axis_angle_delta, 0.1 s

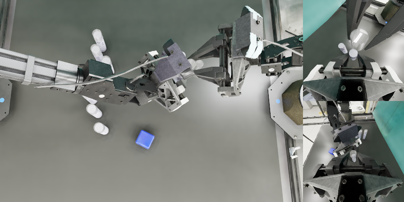R 56 -116 178, 4 86 -51, 100 -6 -1, 24. L 60 -99 80, 40 -64 -65, -85 -53 0, 21. Camera -137 -3 677, 21 -3 -98, 1 -100 4

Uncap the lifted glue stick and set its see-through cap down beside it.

right position: 0.5 -3.8 -1.2; rotation: -0.19 -0.46 -0.87 2.3; gripper: 1.3
left position: 0.1 0.0 0.0; rotation: 0.13 -0.29 -0.95 0.5; gripper: 1.4
